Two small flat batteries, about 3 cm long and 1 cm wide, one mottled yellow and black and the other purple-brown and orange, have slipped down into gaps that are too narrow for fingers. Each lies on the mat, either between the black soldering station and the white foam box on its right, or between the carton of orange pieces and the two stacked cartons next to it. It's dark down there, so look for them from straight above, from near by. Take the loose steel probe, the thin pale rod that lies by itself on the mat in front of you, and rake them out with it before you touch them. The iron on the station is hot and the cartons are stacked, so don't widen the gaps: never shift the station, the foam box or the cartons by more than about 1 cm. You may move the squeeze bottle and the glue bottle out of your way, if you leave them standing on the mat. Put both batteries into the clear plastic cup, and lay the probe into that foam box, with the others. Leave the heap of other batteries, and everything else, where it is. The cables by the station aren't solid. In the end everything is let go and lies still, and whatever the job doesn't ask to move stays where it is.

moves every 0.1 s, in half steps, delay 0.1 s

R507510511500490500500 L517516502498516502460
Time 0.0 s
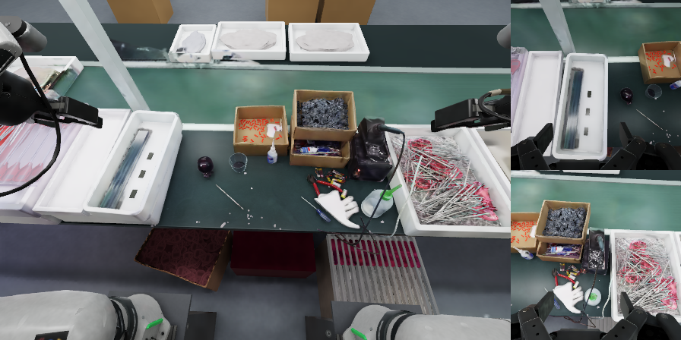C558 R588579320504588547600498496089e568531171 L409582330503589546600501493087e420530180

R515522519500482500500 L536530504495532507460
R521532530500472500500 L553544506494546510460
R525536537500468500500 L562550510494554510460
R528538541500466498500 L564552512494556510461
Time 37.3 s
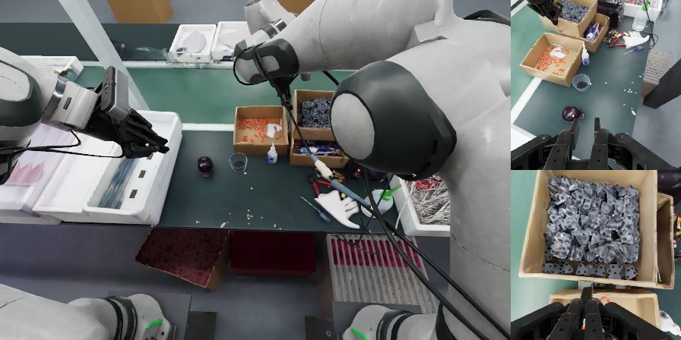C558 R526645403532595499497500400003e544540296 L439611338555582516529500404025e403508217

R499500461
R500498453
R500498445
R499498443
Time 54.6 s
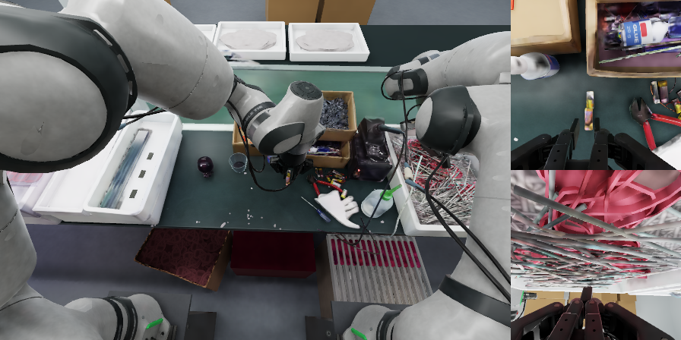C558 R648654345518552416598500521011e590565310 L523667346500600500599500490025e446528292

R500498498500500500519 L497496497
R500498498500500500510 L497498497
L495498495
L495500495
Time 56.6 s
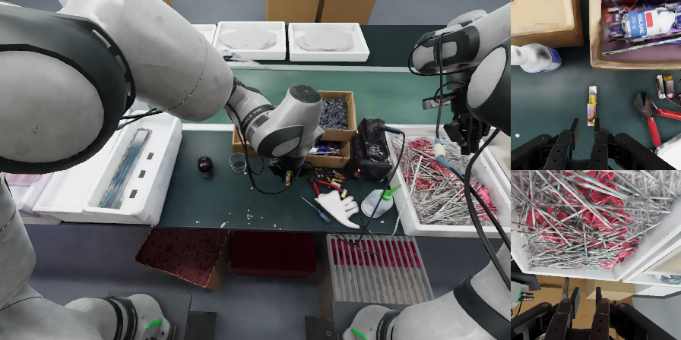C558 R650631343518570430597498522026e588536295 L522668344499600499599501489025e446528292

R475444461540502515500 L510536510
R472456465536502514500 L511534512
R473474473525502511500 L511528512
R475482479521500510500 L511524514
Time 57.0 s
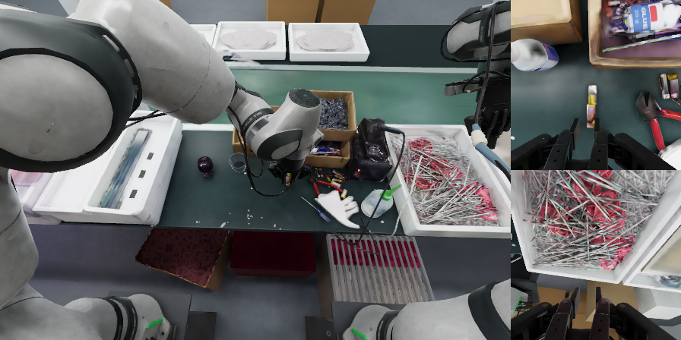C558 R650623339514582444598498521026e587522282 L522671343499600499599501489025e447529293

R478486485518500508500 L511522514
R481486488518500508500 L511522514
R485484487516502509500 L511522514
R487482489516502509500 L509524514
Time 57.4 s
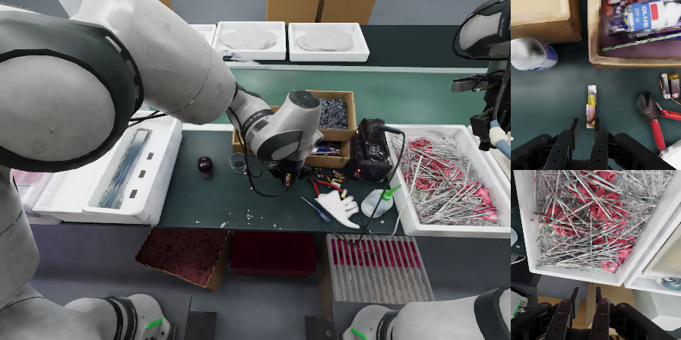C558 R649620338513585450598498522026e586517276 L522671343499600499599501489025e447529293

R487480489516502509500 L509522512
R488482491516502509500 L509516512
R488488492512502508500 L509510512
R488494494510502506500 L509506512
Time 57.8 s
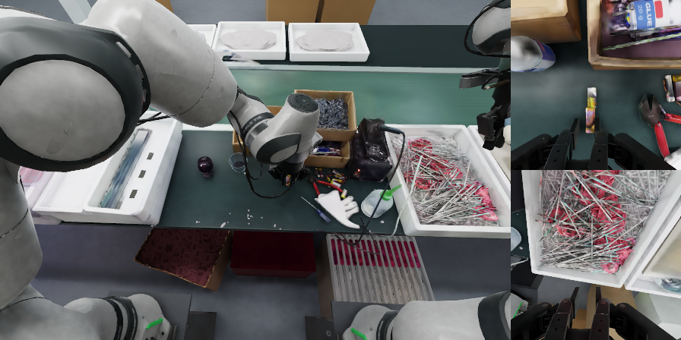C558 R648618337512588455598498522026e585514272 L522673344500600499599500489025e448530294

R489498496506500507500 L509506510
R489502498505500505500 L509506510
R489502498505502505500 L508504508
R491500498 L505504505
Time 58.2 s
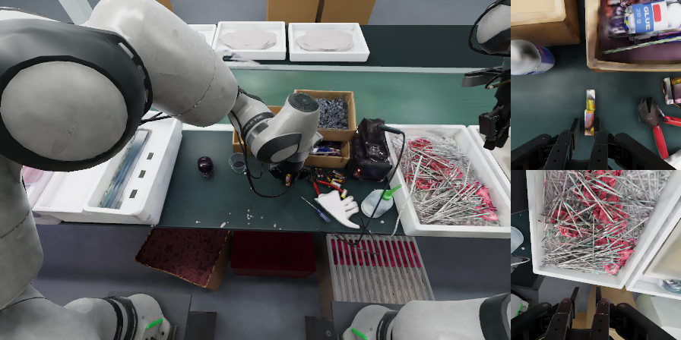C558 R648618337511589456598499522026e585513270 L523673344500600500599500489025e448531294

R496498499 L503504503
L502504502
L500504502
L500504500
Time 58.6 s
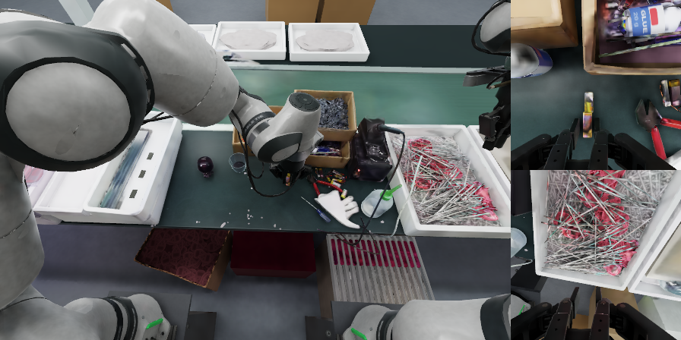C558 R647617337509590458598500521026e585513269 L523673345500600500599500490025e448531294

L500504500
L500504498
L500504498
L500504498
L500504498
L500504498
L500504498
L500504498498500500475
L500504498498500500475
L498504498498500500479
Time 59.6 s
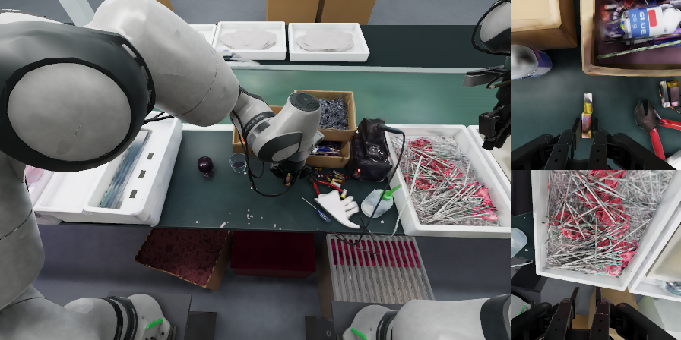C558 R647617337509590458598500521026e585513269 L524673345500600500599500490011e448531295

L495506497498500502489
L495504497498500502489
L495504497498500502489
L495504497
L495504497
L495504497
L495504497
L495462497
L493420497
L465394508
L436372517498502500490
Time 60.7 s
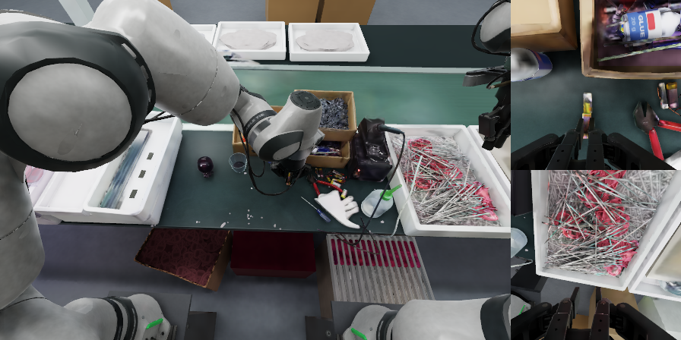C558 R647618337509590458598500521026e585513269 L523669347500600500600500491011e446529293

L406382521
L387404518498506500490
L383430508496506501490
L387448499496508501490
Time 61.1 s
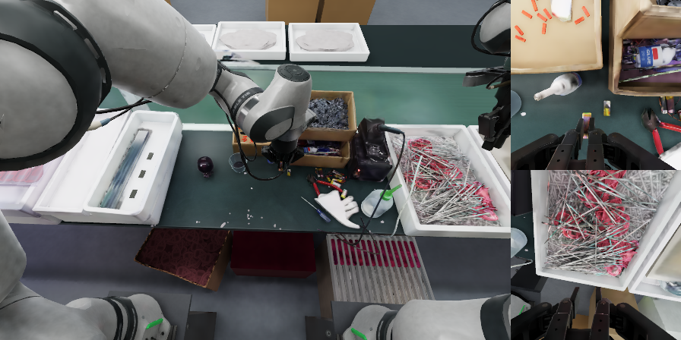C558 R647618337509590458598500521026e585513269 L510659355500600501600500491011e440523290

L392456496496508501490
L399456496496506501490
L399456498498506498490
L402456500498506498490
